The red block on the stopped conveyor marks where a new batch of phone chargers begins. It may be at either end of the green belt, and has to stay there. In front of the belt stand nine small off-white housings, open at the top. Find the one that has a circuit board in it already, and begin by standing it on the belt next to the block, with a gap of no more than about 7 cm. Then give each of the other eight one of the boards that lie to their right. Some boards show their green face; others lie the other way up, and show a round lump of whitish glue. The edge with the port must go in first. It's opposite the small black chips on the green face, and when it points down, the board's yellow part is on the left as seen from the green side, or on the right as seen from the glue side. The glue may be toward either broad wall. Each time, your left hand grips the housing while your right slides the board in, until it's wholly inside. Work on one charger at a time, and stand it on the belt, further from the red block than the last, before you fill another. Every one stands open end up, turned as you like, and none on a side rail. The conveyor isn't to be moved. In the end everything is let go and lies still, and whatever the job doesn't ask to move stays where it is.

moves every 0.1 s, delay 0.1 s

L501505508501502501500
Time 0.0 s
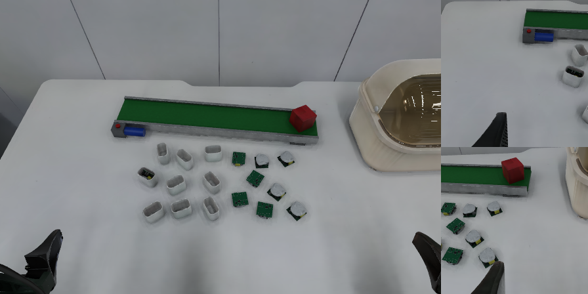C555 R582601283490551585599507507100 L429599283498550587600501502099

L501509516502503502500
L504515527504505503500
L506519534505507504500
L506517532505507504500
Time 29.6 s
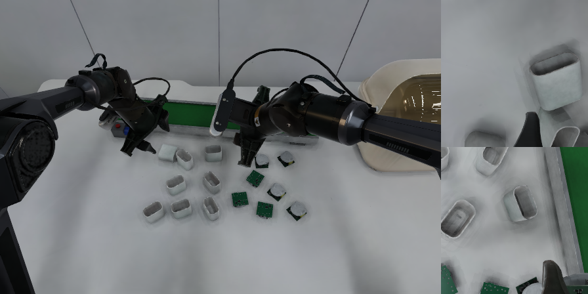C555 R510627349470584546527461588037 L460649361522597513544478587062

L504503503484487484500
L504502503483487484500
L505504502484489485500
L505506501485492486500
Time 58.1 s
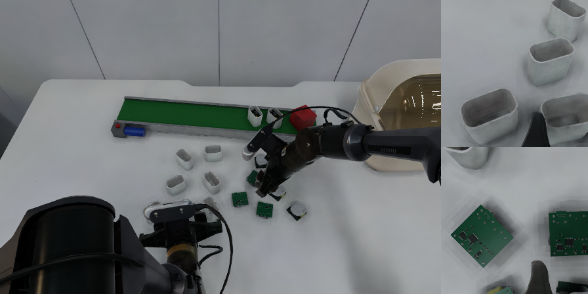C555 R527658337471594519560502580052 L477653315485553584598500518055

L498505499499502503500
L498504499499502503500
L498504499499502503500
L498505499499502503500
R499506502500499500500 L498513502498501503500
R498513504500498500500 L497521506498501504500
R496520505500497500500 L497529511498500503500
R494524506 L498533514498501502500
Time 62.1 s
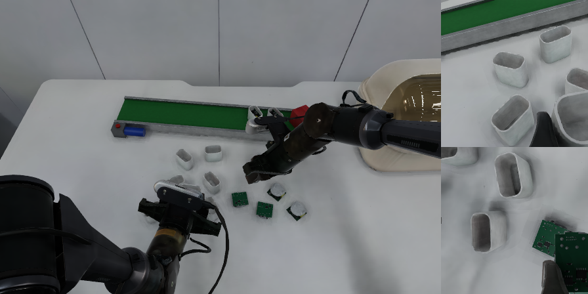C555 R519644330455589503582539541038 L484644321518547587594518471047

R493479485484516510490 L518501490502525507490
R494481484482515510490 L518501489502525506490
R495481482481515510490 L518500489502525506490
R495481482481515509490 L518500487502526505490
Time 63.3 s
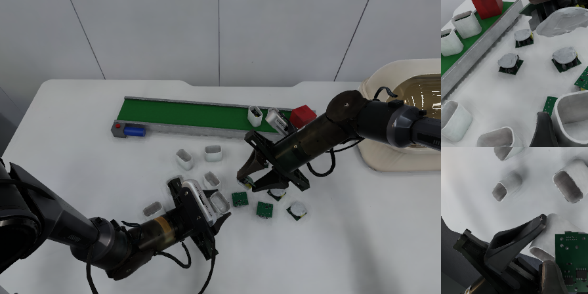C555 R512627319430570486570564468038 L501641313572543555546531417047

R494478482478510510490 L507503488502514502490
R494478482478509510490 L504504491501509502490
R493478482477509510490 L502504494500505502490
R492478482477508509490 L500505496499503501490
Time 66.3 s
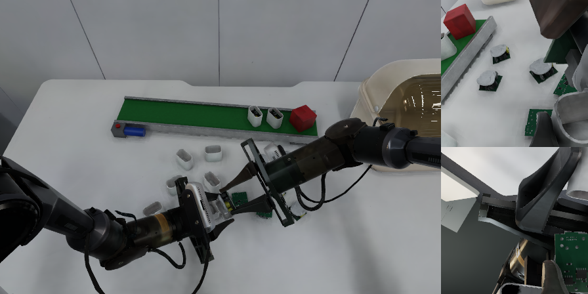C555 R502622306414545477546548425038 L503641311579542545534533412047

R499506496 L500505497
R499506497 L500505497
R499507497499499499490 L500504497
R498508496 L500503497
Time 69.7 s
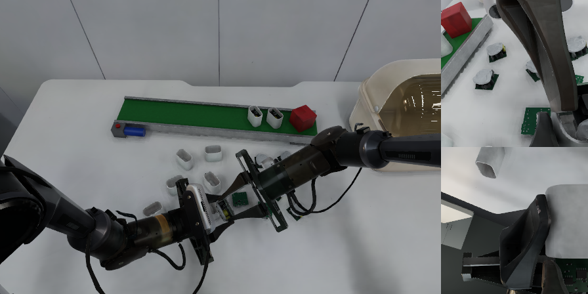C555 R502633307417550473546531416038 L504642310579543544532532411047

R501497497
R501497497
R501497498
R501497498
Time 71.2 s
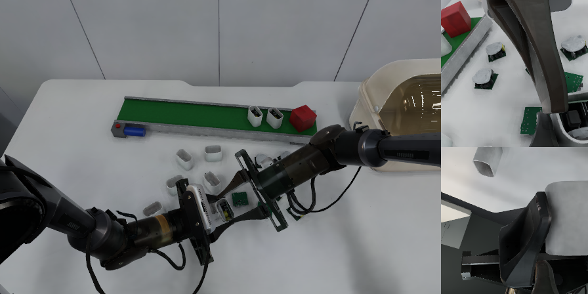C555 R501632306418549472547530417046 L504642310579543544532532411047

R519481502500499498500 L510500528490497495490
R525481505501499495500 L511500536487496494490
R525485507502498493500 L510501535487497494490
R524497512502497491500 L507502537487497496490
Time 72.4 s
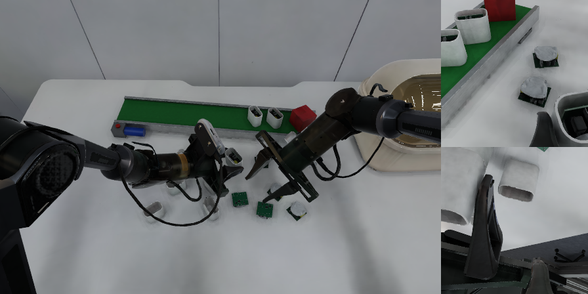C555 R519634319436571472559522422051 L509643343580546539543502410047

R518515515501498488500 L500501535495495502490
R521518518502498486500 L501500543494494502490
R517514513501499489500 L500500531496495502490
R518513513502499489500 L498500532497494502490
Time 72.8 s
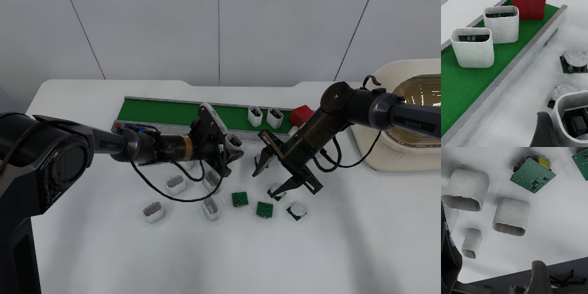C555 R524639323446579472563516424051 L510644354577550540547498412047

R520514515502498487500 L498500536497494503490
R523517519503498485500 L498499544497492503490
R518513513502499489500 L498498533498494502490
R518513513502499489500 L498499533499493502490
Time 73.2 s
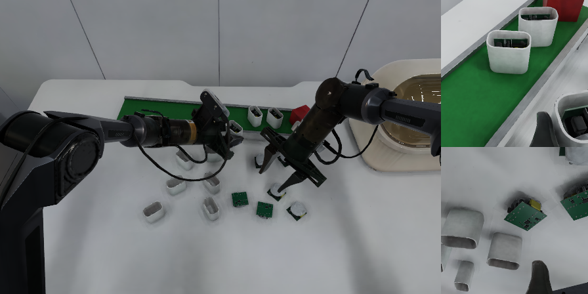C555 R529644329457587474566510426051 L510645366574553542551496414047

R519514516502499487500 L499499537499492502490
R521516519503499485500 L499498544499490502490
R522521518503499484500 L500498546501489502490
R520524517504499485500 L499499547502488502490
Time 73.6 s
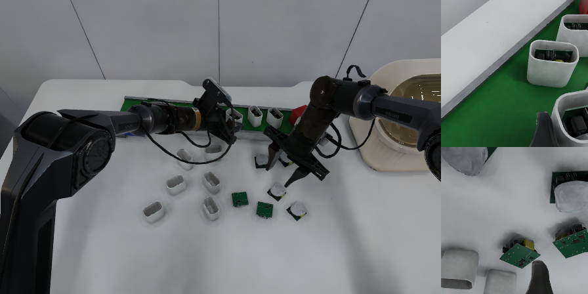C555 R535649334469592476568504427051 L510646377569555546557497418047

R515520512503499489500 L499499538502490501490
R507519507503499493500 L502508527501492501490
R501518503502499497500 L505516519501494500490
R498513502 L506520512501495500490
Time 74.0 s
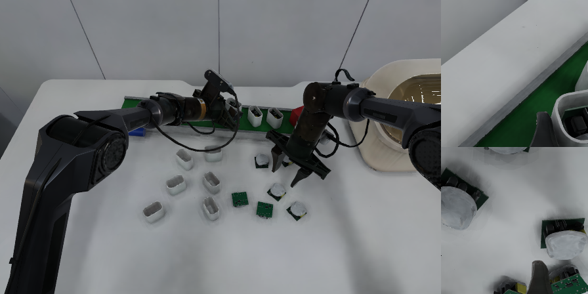C555 R539656337480595478569498428051 L510649389564556553564499423047

R499508500 L508520506501496500490
R500504498 L508513503502498500490
R501503498 L506507504502498499490
R501503498 L504502503
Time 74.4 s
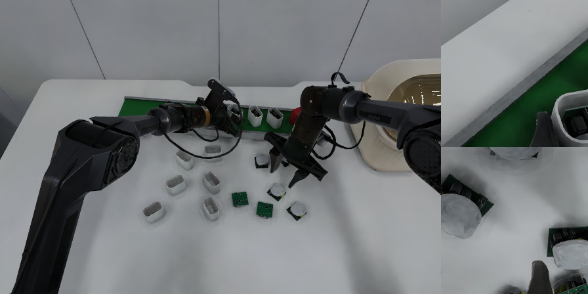C555 R538658338480596479569498428051 L512657390562556554566500425047

R501502499 L503501502
R501502499 L502501501500499500514
R501502499 L502501501500499500509
R501502499 L502501501500499500506
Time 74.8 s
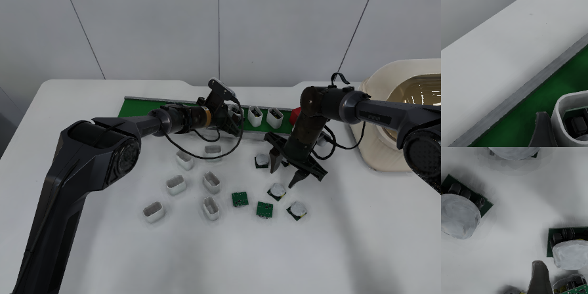C555 R538658338480596479569498428051 L512657390563555555566500425052

R501502499 L502499501
R501502499 L502496501
R501502499 L502495502
R501502499 L497488497
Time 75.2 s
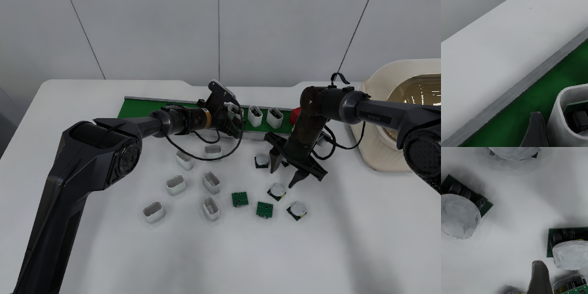C555 R538658338480596479569498428051 L512658390562556555566499425056

L492481493
L484473486
L478466483501498499500
L478467483
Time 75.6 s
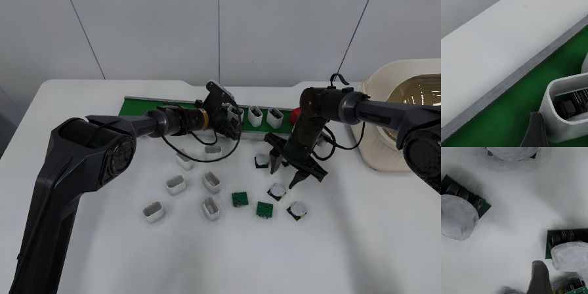C555 R539658337481596479569498428051 L510655386562557554566500425056

L475473480500497499500
L473480476498497499500
L470484472497496499500
L479488481499497499500
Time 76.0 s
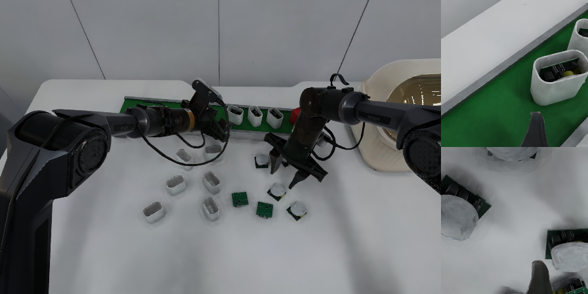C555 R539658337481596479569498428051 L501648378561558554567498426056

L481489480499497499507
L480490475499497499507
L476490468498497499500
L483491479
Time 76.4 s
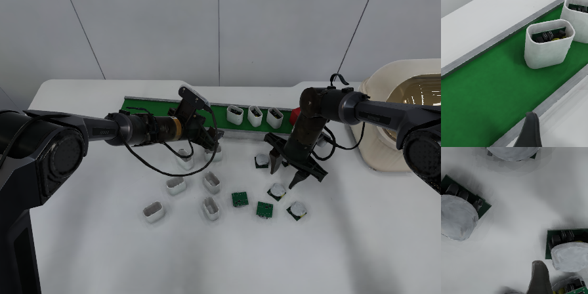C555 R539658337481596479569498428051 L494646369559560554569496428062

L485492477
L486492471500498499500
L483493464499498499500
L488494476
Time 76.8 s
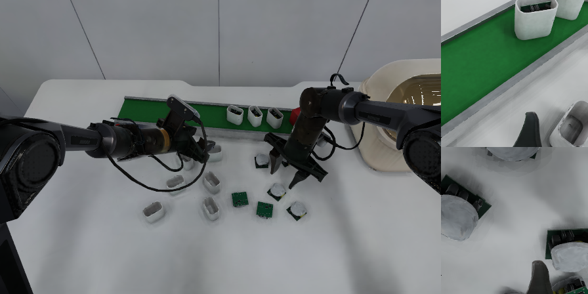C555 R539658337481596479569498428051 L489646359558561553570495429062

L490495475
L490496469
L488497462501498500500
L492496474
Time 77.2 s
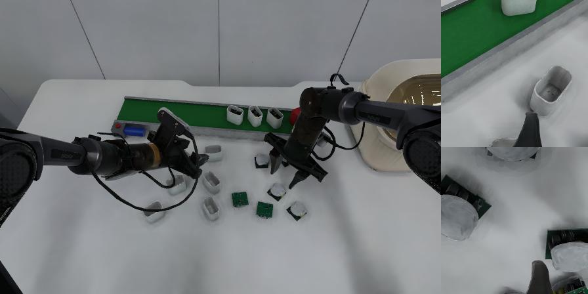C555 R539658337481596479569498428051 L485646349558562553571494430062

L495497473501500500500
L499499467501502500500
L499501459501503501500
L500500471
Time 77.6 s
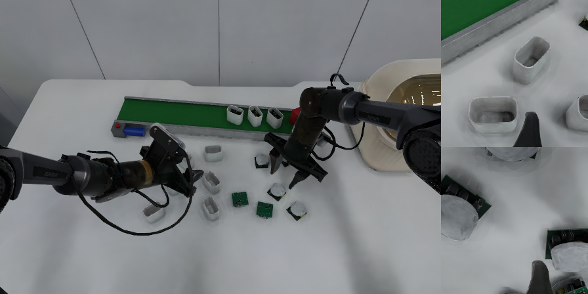C555 R539658337481596479569498428051 L483646338557563552571495430062

L504501472501503501500
L507502469501505501500
L509504463501506502500
L507502472502505502500
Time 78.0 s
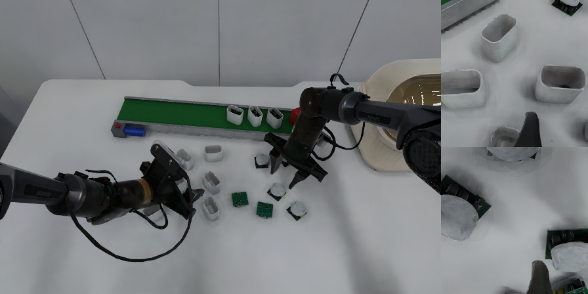C555 R539658337481596479569498428051 L484648327558565549567496426062

L506504478502504501500
L506505482502504501500
L506507482501504501500
L505508484501503501500
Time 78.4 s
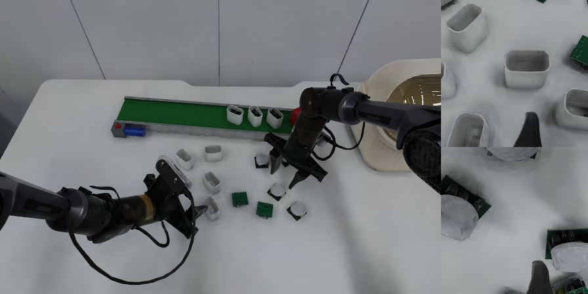C555 R539658337481596479569498428051 L486650320559565547563499422062

L504508486500502501500
L503505491
L502505496
L502507499
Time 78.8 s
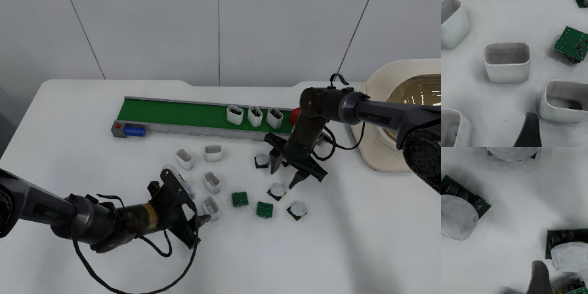C555 R539658337481596479569498428051 L488652316560566545560500420062

L503508500
L503508501
L504506502
L503503503
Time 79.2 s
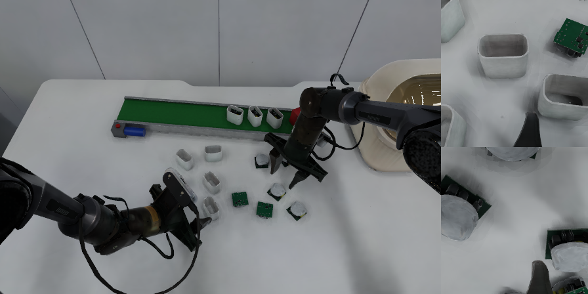C555 R539658337481596479569498428051 L488655316560567545560499420062

L503500503
L502499502
L502498502
L502498502
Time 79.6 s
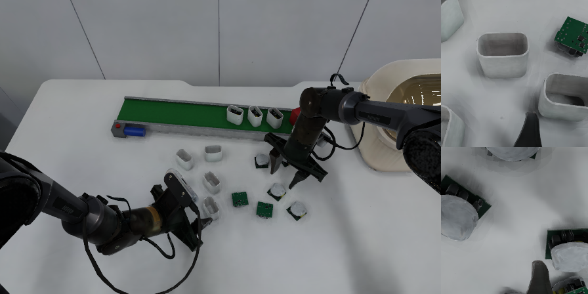C555 R539658337481596479569498428051 L489656316560567545560499420062

L502498502
L501498501
L501499501
L501499501
L501499501
L501499501
L501499501
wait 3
R500507499 L505507503
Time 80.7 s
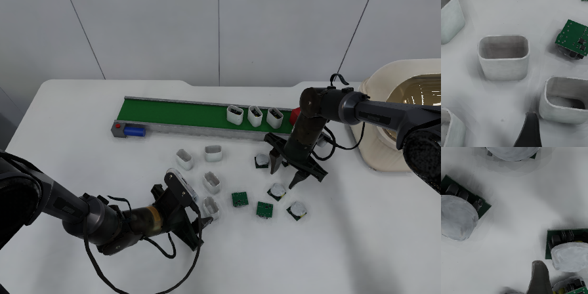C555 R539658337481596479569498428051 L489655316560566545561499421062

R500514498500499500500 L509514506501500500500
R499521497500498500500 L513521509
R497525497 L515524511
R496521498 L513521510
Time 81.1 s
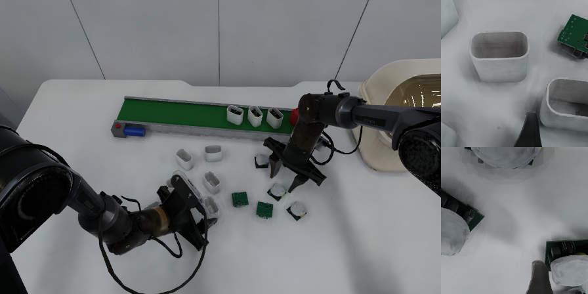C555 R539663336482596478569497428051 L492661318560566545561500420062

R496516499 L510516508
R497508500 L505509505
R497504500 L503504502
R498501500 L501501501
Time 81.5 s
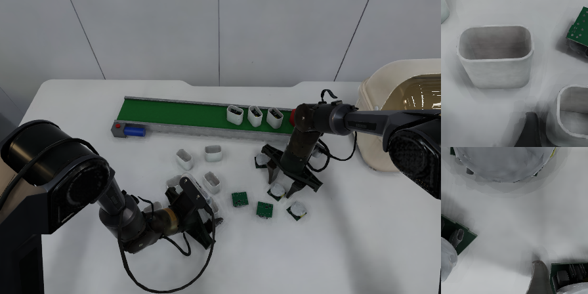C555 R539668336483596478570497429051 L495666320560566546561500421062

R498501500
R498500500500499502493 L501500501500499499492
R498500500500499502493 L501500501501499499492
R498500500
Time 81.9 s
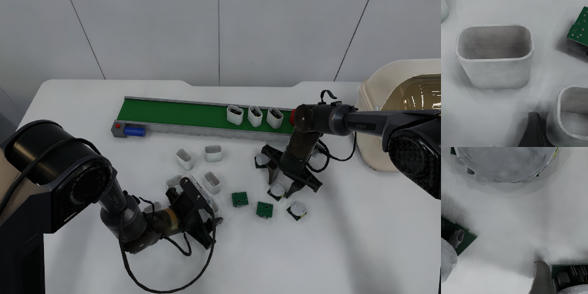C555 R539669336483596478571497429047 L495667320560566546561500421057

R498500500
R498500500
hold
R499500501500500501460 L499500499499500501460
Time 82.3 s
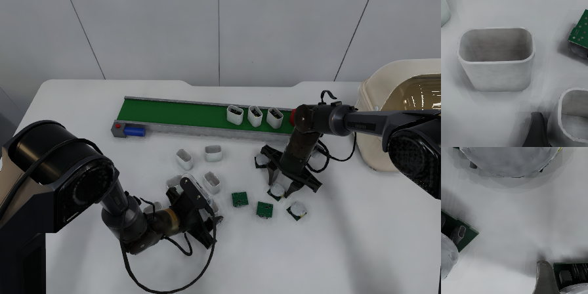C555 R538669336482596478571498430045 L495667321560565547561500421055

R500500501500500500460 L499500499499500501460
R501499501500500500463 L499500499499500500460
R501499501500501500463 L500500499499500500460
R501499501500501500463 L499500499499500500460
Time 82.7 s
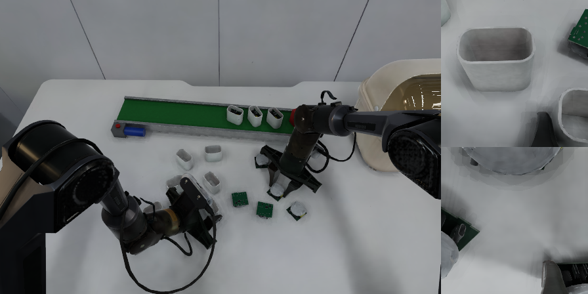C555 R538669335481596478571498430038 L495667321560565547561500421047

R500490501
R500480501
R502467501503499499490
R502455503506497498490
R504460505512493497490
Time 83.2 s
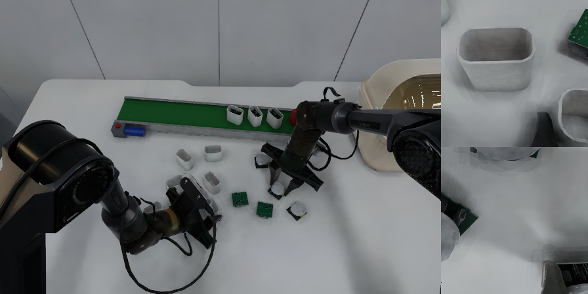C555 R538664335481596479572499430038 L495667321560565547561500421047

R505471505516490495490
R505481506519488494490
R505486507521487494490
R503486509522486495490
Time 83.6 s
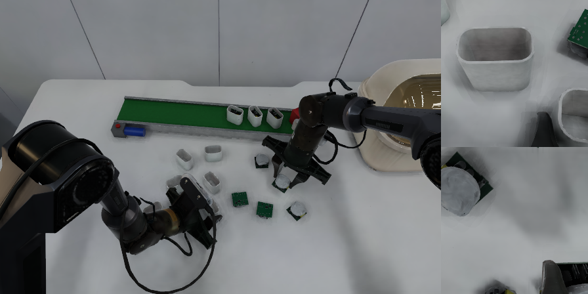C555 R539656336487599491579505439038 L495667321560565547561500421047

R501485509522485496490
R499484510522485497490
R498483511521484498490
R497482513522484499490
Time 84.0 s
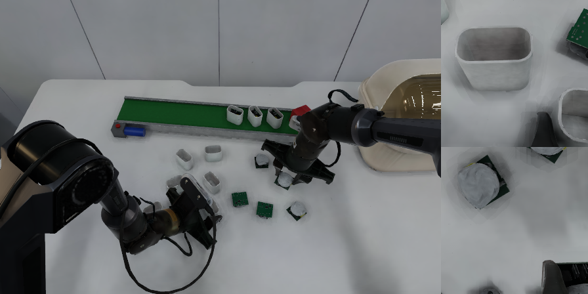C555 R540653337490599511588514454038 L495667320560565546561500421047

R497481513522484499490
R497480514522484500490 L500491500
R496479515522483500490 L501483500
R495479514521484500490 L501470500
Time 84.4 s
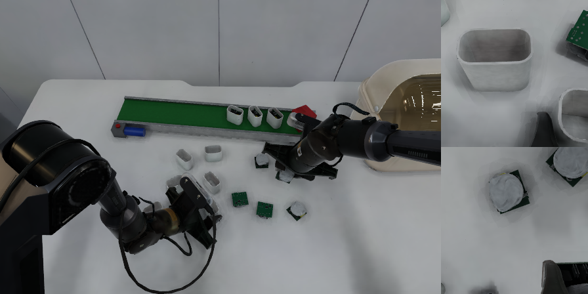C555 R540650339487595530594521473038 L495665321560566546561500421047

R494480513520484500490 L501463500
R494482511516487501490 L501467499
R494481511516487502490 L502469507503502506490
R494479511517487503490 L504468515508503511490
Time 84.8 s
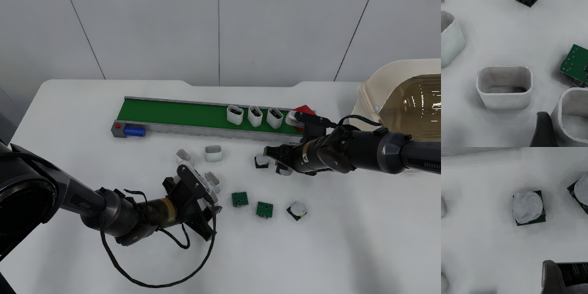C555 R539646342481588543597525492038 L495654321559566547562501421047

R495481509514489502490 L505474516508503509490
R495480509515488502490 L509477517509504511490
R494479508517486503490 L512478519509505514490
R493477507518484504490 L516479522507508518490
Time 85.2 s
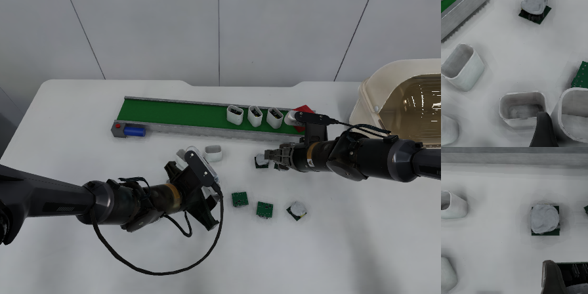C555 R537643344473581552596526509038 L496646326552569550557514419047

R491476505519482505490 L518481523504510519490
R488475503519481505490 L516489520500509516490
R491480503515487503490 L514496512497509511490
R490479502514488504490 L515501510493512510490
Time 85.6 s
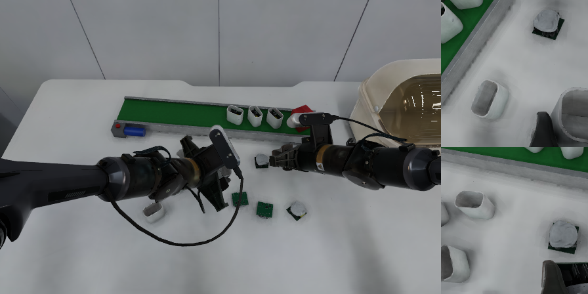C555 R535639344458571557591528532038 L501640333543576549546528416047

R489478499515484504490 L520504510489515507490
R487475498515482507490 L523505513486517504490
R484474495516479507490 L523507512486518501490
R483474493515479508490 L523509508486519498490
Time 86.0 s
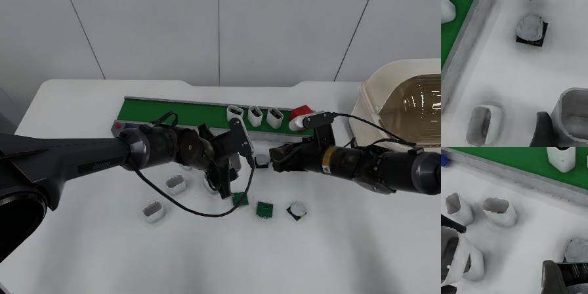C555 R532635343446561558583527549038 L507641337543584532529520406047

R484474493515479508490 L523510506488520495490
R485476494514479508490 L524510506489520492490
R488479494513478508490 L523509506490519489490
R490481495513478509490 L523507507491518487490
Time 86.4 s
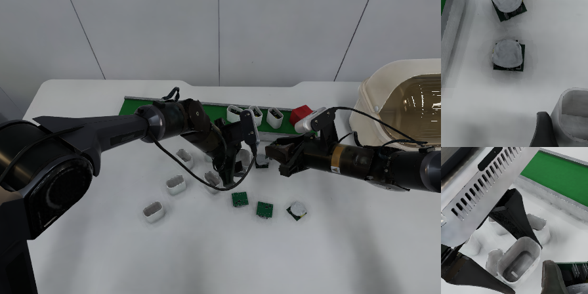C555 R528628341429547552567526569038 L514645340552585510510506401047

R492481496513477509490 L521505508493518484490
R493481495512477510490 L519503508494517483490
R491490500509482508490 L516501507496514484490
R489497504506487505490 L512500505498511486490
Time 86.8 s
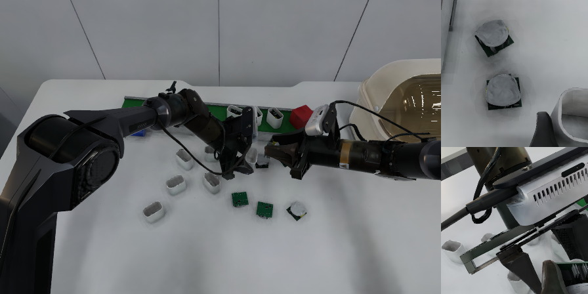C555 R526625340414534538547524585038 L519648343565576493492498400047

R489501508505492503490 L510499504499508489490
R490501508504494502490 L508498503499507491490
R493498505504496502490 L507497502499504493490
R493497504503497502490 L506497502499503494490
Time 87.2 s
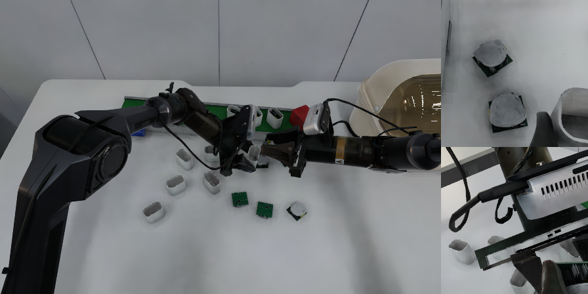C555 R524627342410530532540524589038 L521649345571569486483497401047

R492497504503497501490 L505497502500503495490
R491498505503498501490 L505498503500503494490
R491498506503498501490 L504498502500503494490
R492498507503499501490 L504498502499503494490
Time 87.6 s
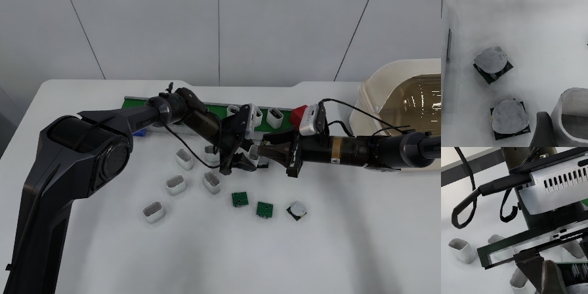C555 R522628343410530530538523590038 L522649345573566484481498402047

R494496506 L504497502499502496490
R496495505 L504497501500501497490
R497494504 L504497501500501497490
R497494504 L504498500
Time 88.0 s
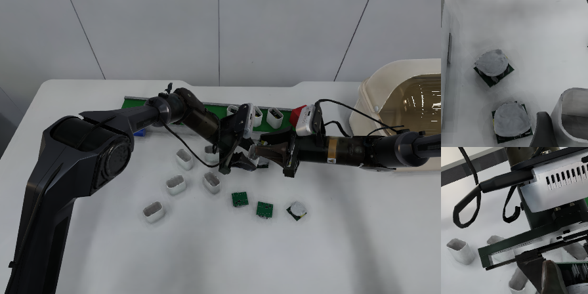C555 R521629343409530530538523590038 L522649346574565483480498402047

R497494503 L504497500
R498494503 L503498500
R498494503 L503498500
R498494503 L503498500
R498494503 L503498500
R498494503 L503498500
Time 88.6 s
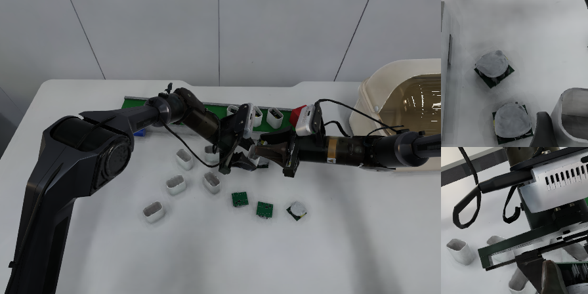C555 R521629343409529530538523590038 L522649346575564483479499402047

R498495503 L503498500
R498496502 L502498501
R499497501
R499498500
